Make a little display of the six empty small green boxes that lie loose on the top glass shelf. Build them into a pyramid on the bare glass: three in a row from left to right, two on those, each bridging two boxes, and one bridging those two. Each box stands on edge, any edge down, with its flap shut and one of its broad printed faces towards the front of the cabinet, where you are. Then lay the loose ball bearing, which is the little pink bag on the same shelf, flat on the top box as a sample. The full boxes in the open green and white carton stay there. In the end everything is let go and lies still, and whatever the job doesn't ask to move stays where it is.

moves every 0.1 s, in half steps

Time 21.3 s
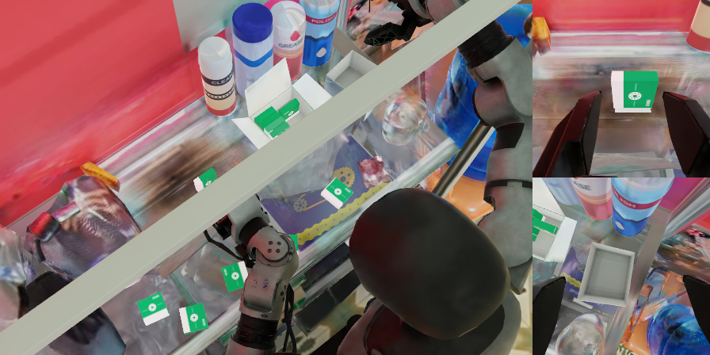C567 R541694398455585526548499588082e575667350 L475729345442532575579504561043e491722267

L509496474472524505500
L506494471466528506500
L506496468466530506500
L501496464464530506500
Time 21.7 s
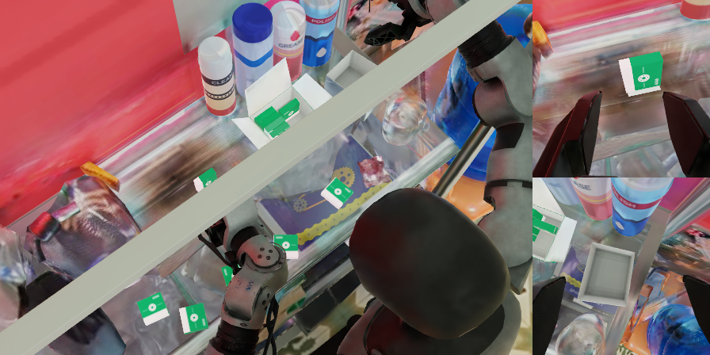C567 R541694398455585526548499588082e575667350 L475728340451544575587519545043e484717265

L500498463465530504500
L498498462465530504500
L495500459465528504500
L491498458465528504500
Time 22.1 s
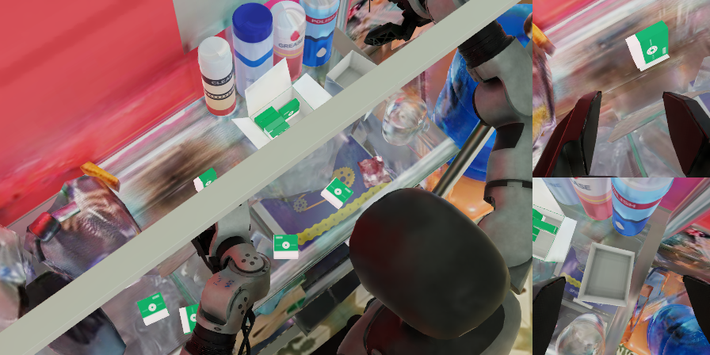C567 R541694398455585526548499588082e575667350 L473727333462558572592531524043e477709263

L489500457465528504500
L486502454462528504500
L484502454462528504500
L481502452462526504500
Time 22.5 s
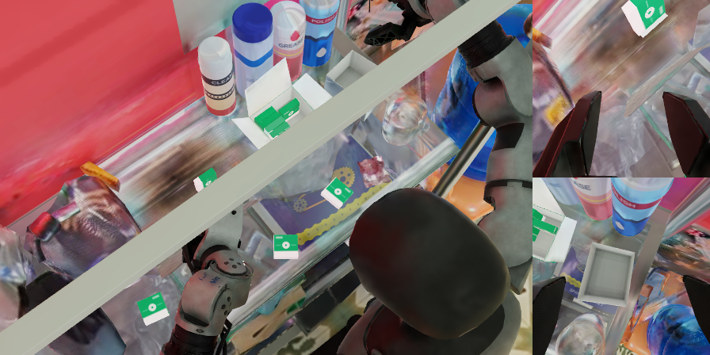C567 R541694398455585526548499588082e575667350 L472727326472572564593537499043e472699261

L478502452464526506500e481434476
L469500453465524507500e485430474
L472504453464524509500
L478508458465526507516
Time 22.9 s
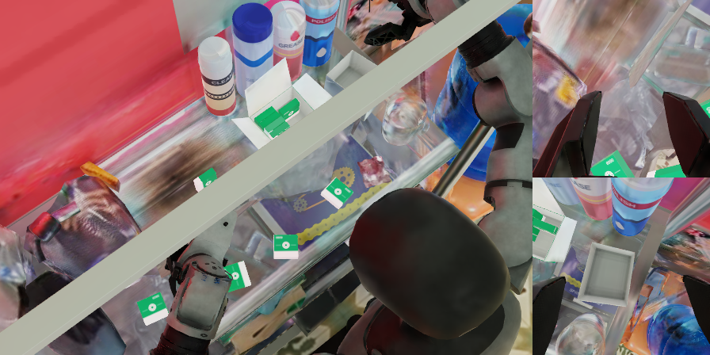C567 R541694398455585526548499588082e575667350 L468726318479583551589538475047e469688257

L472506455465524510516
L468506457465524510509
L471506460467526508500
L471508460465526510500
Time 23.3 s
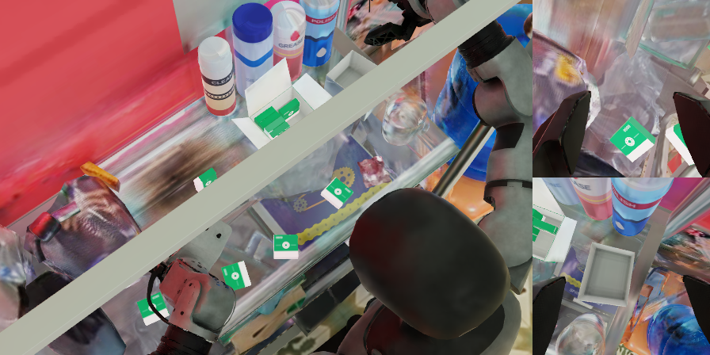C567 R541694398455585526548499588082e575667350 L464726311482591536582535454059e469679255

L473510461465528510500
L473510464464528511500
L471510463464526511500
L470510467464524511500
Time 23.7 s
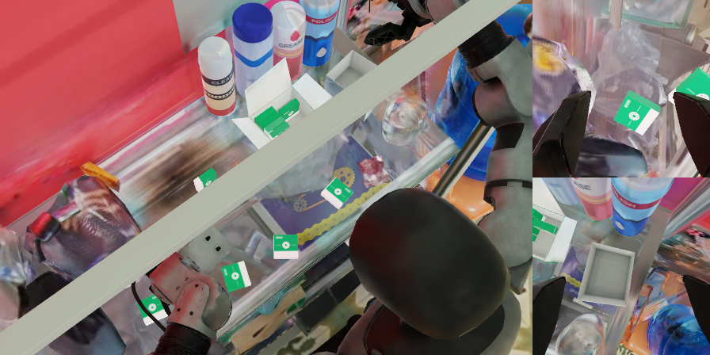C567 R541694398455585526548499588082e575667350 L462728305482597519569526433059e470676254

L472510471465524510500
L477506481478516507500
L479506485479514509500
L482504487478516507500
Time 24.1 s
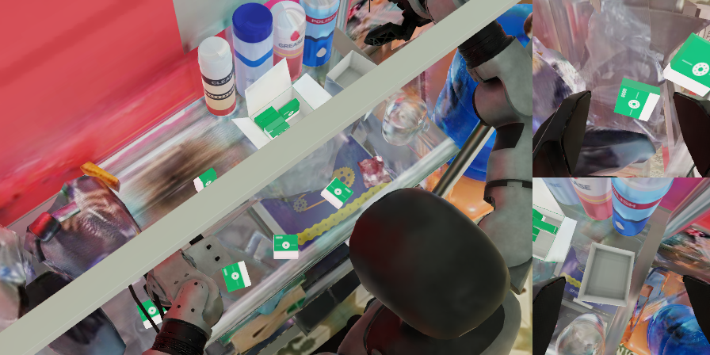C567 R541694398455585526548499588082e575667350 L460730301481598506559516421059e470675256

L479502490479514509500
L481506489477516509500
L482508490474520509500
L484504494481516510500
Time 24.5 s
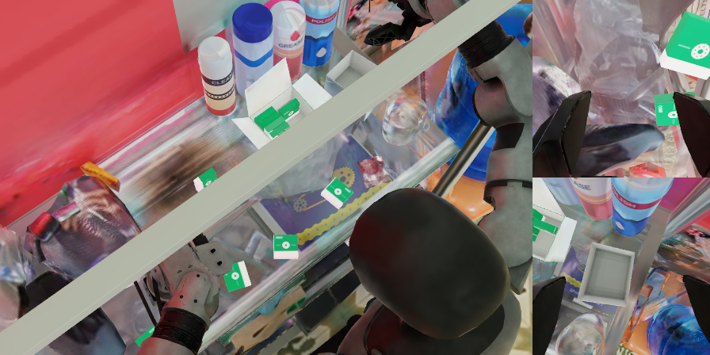C567 R541694398455585526548499588082e575667350 L458732300477597494548506412059e469675259

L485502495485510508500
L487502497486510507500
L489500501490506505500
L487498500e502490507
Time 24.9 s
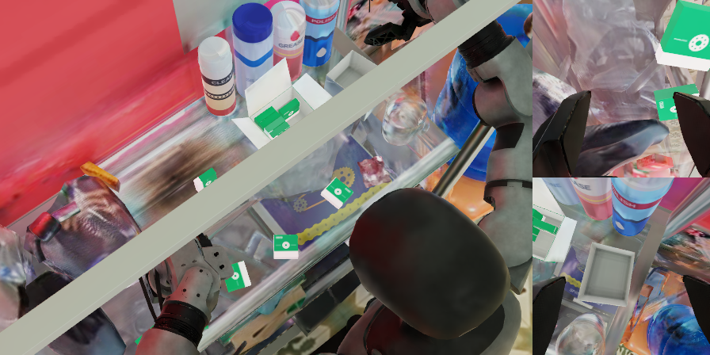C567 R541694398455585526548499588082e575667350 L458732299474596488542500409059e469675261

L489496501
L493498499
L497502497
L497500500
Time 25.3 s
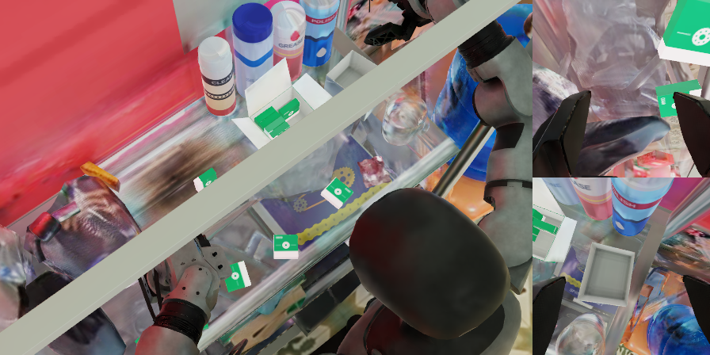C567 R541694398455585526548499588082e575667350 L457732299473595487542500409059e469674262

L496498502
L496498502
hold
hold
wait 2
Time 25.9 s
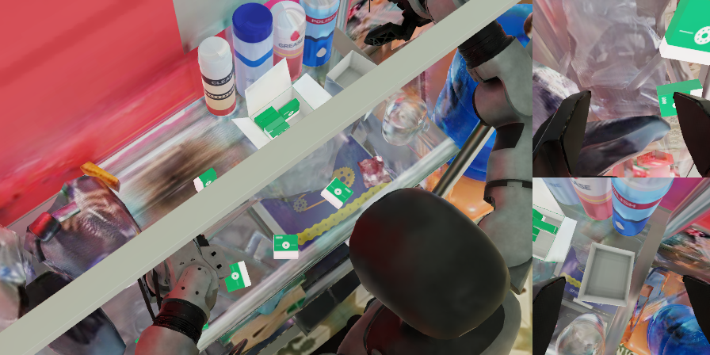C567 R541694398455585526548499588082e575667350 L457732299473595487543500410059e469674262

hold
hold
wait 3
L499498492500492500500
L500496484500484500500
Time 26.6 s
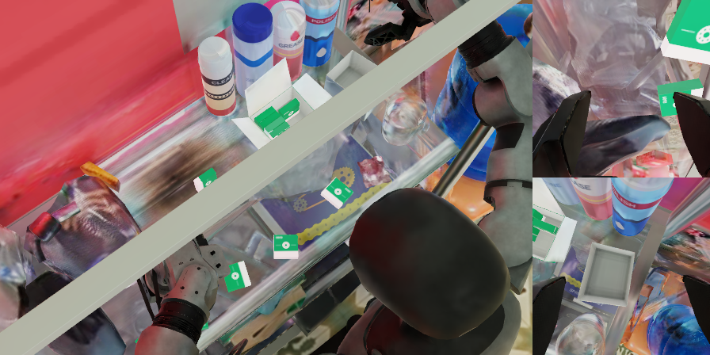C567 R541694398455585526548499588082e575667350 L456732298473595487545501411059e469674261

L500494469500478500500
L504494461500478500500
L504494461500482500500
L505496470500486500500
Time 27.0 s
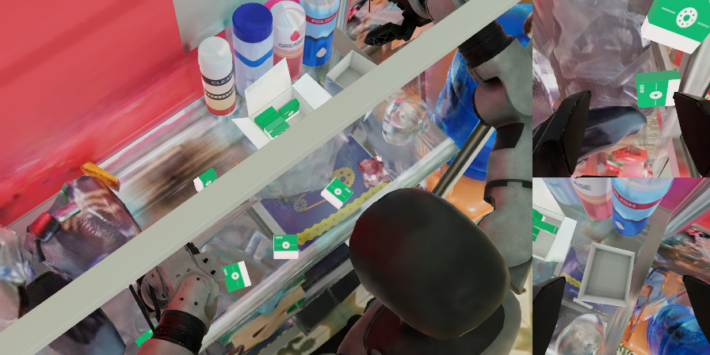C567 R541694398455585526548499588082e575667350 L456731292475595484556501417059e470673258

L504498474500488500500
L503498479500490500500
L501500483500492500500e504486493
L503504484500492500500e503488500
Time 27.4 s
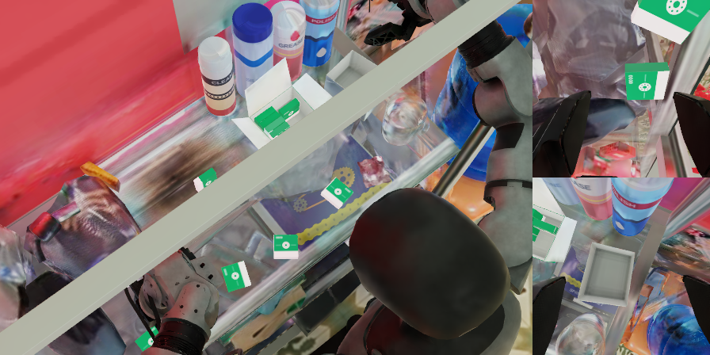C567 R541694398455585526548499588082e575667350 L456729290475596484561503421059e470672256

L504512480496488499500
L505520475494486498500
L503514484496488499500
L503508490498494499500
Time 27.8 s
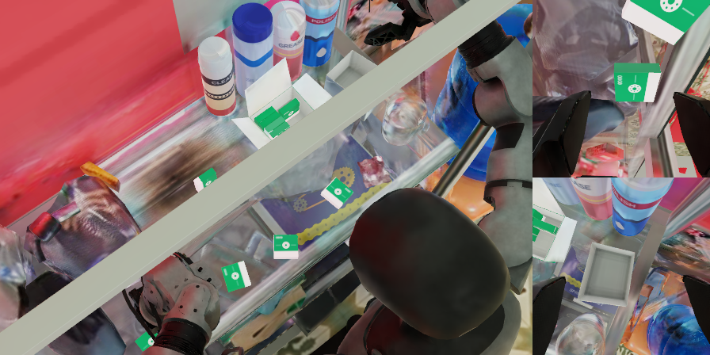C567 R541694398455585526548499588082e575667350 L457731287477595481566501425059e470672256

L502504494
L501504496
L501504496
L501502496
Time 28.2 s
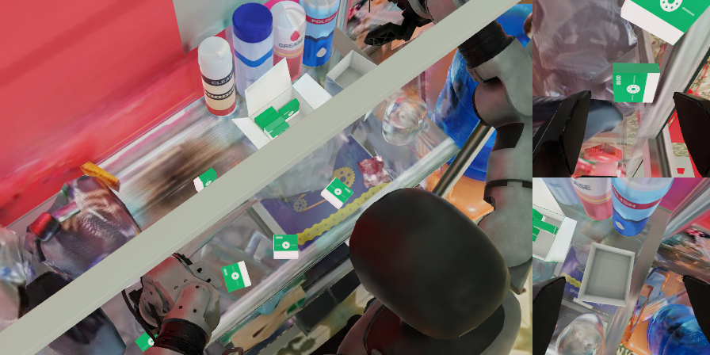C567 R541694398455585526548499588082e575667350 L457732287477596481567501425059e470672256

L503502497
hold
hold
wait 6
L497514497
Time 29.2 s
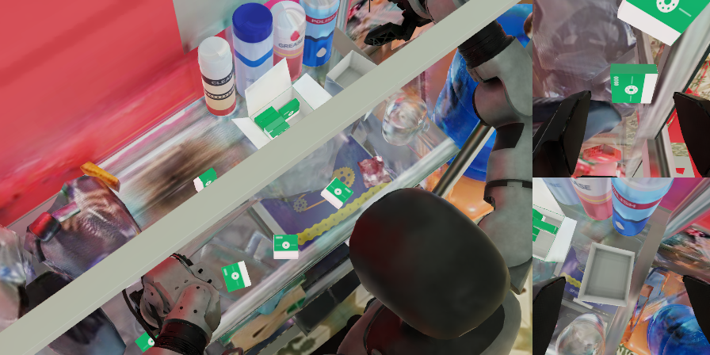C567 R541694398455585526548499588082e575667350 L457732287477596481566501425059e470672256

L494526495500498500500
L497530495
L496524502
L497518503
